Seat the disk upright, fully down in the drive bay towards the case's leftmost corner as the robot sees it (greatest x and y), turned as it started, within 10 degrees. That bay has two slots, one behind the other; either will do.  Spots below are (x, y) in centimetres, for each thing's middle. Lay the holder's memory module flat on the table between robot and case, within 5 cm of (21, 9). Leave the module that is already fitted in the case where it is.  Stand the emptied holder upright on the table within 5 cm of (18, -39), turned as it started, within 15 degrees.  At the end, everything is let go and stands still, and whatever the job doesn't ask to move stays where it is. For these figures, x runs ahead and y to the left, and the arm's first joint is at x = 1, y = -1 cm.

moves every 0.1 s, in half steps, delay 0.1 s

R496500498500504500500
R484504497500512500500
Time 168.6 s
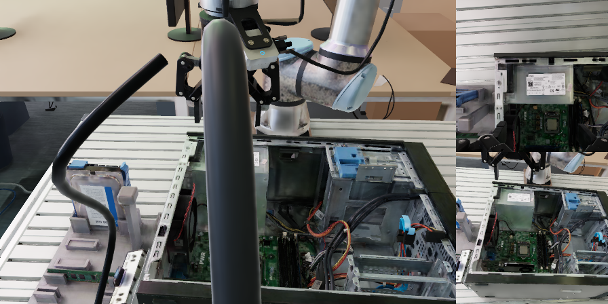C534 R499579381499600501599501490088

R465508495500526500500
R443512493500542500500
R419516491500560500500
R399522491498576500500
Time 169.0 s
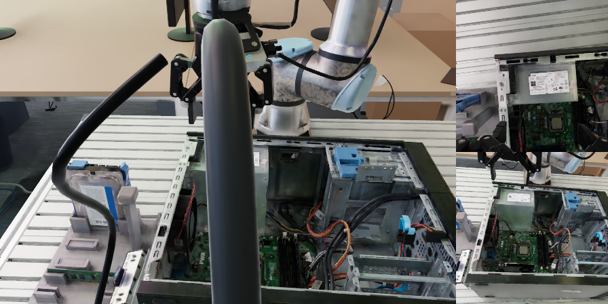C534 R497580381499600501599501483088

R379528492498590500500
R363534496498602500500
R350538503498610500500
R342542510500616500500
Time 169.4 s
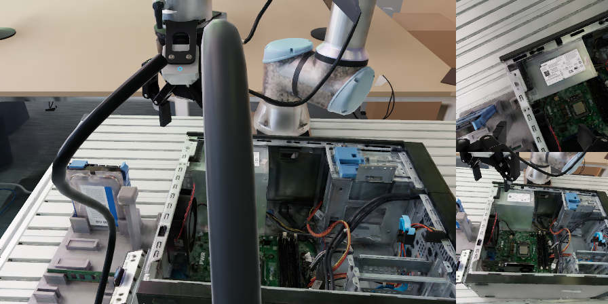C534 R482583380500600500585501448088

R339544516500618500500
R339546524500618500500
R344548530500614500500
R352546533498608500500
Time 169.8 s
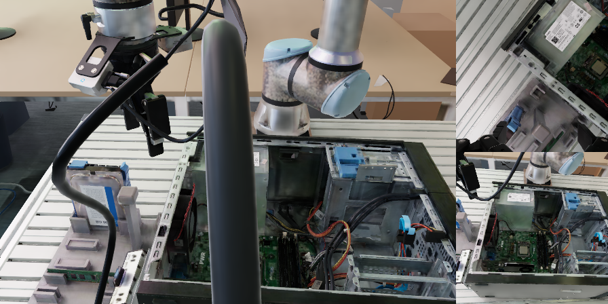C534 R463588381500600501551501414088

R367544536498598500500
R383538534498586500500
R404532530500570500500
R430524524500552500500
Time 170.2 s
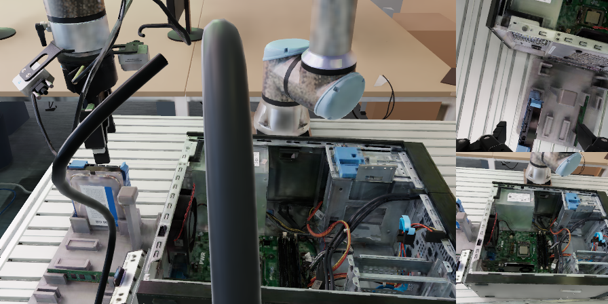C534 R449593385500600500515500401088

R453516516500532500500
R473508510500518500500
R484504505500510500500
R492502503
